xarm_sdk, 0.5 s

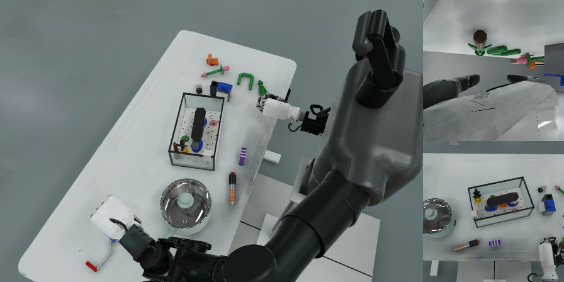R 264 -253 59, 60 -70 -38, 75 66 -2, 35, tips -30 96 192, -31 165 205, -32 117 142, -51 122 141, -69 129 139. L 473 389 201, 26 -34 -90, 92 -19 34, 44, tips 11 92 200, 12 165 210, 20 115 147, 38 118 146, 56 125 146. Camera 148 525 1002, 21 -46 -86, -91 -41 0
right.set_servo_cartesian([264.4, -253.0, 59.5, -177.6, 67.4, 133.5])
right.set_gripper_position(293)
right.move_thumb(-29.6, 96.2, 192.0)
right.move_index(-30.8, 164.7, 205.2)
right.move_middle(-32.4, 117.3, 141.5)
right.move_ring(-51.4, 122.2, 141.1)
right.move_little(-69.1, 129.3, 139.0)
left.set_servo_cartesian([473.4, 389.2, 200.5, 159.3, 15.5, 72.5])
left.set_gripper_position(361)
left.move_thumb(11.4, 91.9, 199.8)
left.move_index(11.7, 165.0, 210.2)
left.move_middle(20.1, 115.4, 146.9)
left.move_ring(38.4, 117.9, 146.2)
left.move_little(56.4, 125.1, 146.2)

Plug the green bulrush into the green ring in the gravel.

right.set_servo_cartesian([248.8, -262.4, 46.2, -174.9, 65.9, 132.5])
right.set_gripper_position(284)
right.move_thumb(-29.6, 96.3, 192.0)
left.set_servo_cartesian([473.3, 389.1, 200.4, 159.4, 15.5, 72.5])
left.set_gripper_position(401)
left.move_thumb(11.4, 92.2, 199.8)
left.move_index(11.7, 164.9, 210.2)
